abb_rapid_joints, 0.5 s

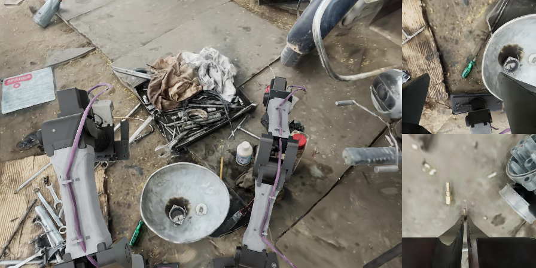R joints -20 135 123 -56 12 27, 483 -355 21, 27 -31 -91, -75 -66 0, 4. L joints 11 87 110 -87 6 11, 282 201 253, 46 -2 -89, -3 -100 1, 87. Camera -87 -28 852, 57 -4 -82, -10 -99 -2
T_ROB_R: MoveAbsJ [-19.7,135.3,122.7,-55.7,11.5,26.8], vmax, fine, tool0;
T_ROB_R: g_MoveTo 3.5;
T_ROB_L: MoveAbsJ [10.7,86.5,110.4,-86.7,6.1,10.7], vmax, fine, tool0;
T_ROB_L: g_MoveTo 87.0;

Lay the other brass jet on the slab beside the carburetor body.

T_ROB_R: MoveAbsJ [-19.7,135.3,121.9,-54.8,11.5,26.8], vmax, fine, tool0;
T_ROB_R: g_MoveTo 0.0;
